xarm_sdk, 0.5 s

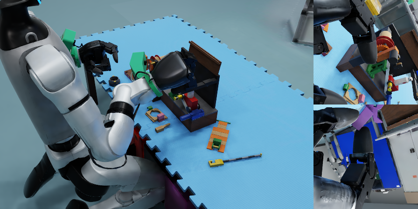R 349 -133 206, 81 2 -59, 59 -4 81, 10, tips 8 78 123, 5 97 116, -42 46 51. L 214 108 154, 10 -98 -18, -92 -2 -40, 51, tips -8 -57 130, -9 -116 125, -46 -48 60. Camera -94 -681 655, 41 67 -62, 85 -53 0
right.set_servo_cartesian([348.9, -133.2, 206.1, 126.2, -2.3, 89.4])
right.set_gripper_position(85)
right.move_thumb(8.0, 78.2, 122.7)
right.move_index(4.8, 97.0, 116.2)
right.move_middle(-42.2, 45.9, 51.0)
left.set_servo_cartesian([214.4, 107.5, 154.1, -114.5, -63.8, -151.9])
left.set_gripper_position(449)
left.move_thumb(-7.8, -56.9, 130.4)
left.move_index(-9.0, -115.9, 125.3)
left.move_middle(-46.1, -47.8, 60.0)

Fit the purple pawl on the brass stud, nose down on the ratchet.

right.set_servo_cartesian([337.5, -74.1, 223.3, 118.9, 13.0, 102.0])
right.set_gripper_position(0)
right.move_index(4.7, 97.2, 116.3)
right.move_middle(-42.2, 45.9, 50.9)
left.set_servo_cartesian([214.5, 107.5, 154.1, -114.6, -63.9, -151.9])
left.set_gripper_position(508)
left.move_thumb(-7.7, -57.0, 130.4)
left.move_index(-8.9, -115.3, 125.2)
